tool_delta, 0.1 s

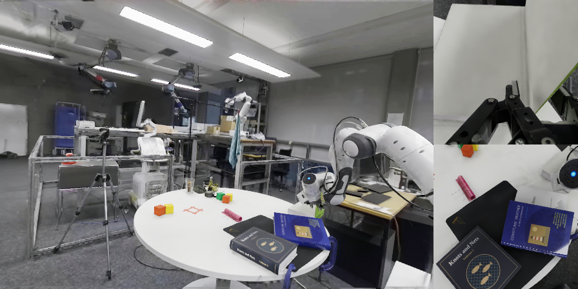R 677 451 1313, 47 66 59, 78 0 -62, 43. Camera 549, 1 7 100, 100 -8 0

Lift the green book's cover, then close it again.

R490477501501493499533
